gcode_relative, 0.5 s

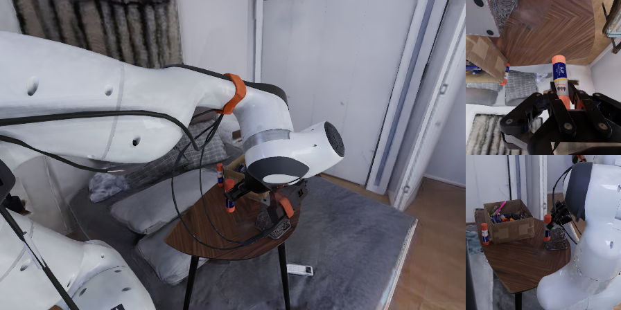R 362 -28 190, 10 72 -69, -99 10 -4, 26. Camera -76 -338 581, 73 51 -45, 56 -83 -1

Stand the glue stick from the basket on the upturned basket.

G91 G1 X102.5 Y-59.4 Z-0.4 A-0.1 B0.0 C-0.2 S0.2
